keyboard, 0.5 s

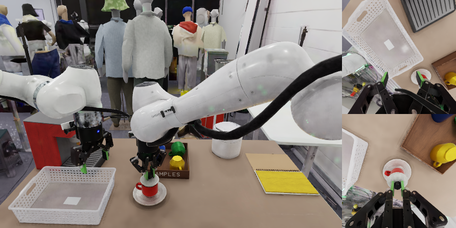R -71 525 641, 0 100 0, 87 0 49, 21. L -255 472 618, -1 100 -1, 56 1 83, 82. Camera 624, 1 40 92, 100 -1 0

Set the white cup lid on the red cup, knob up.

R> d1 s1 z15
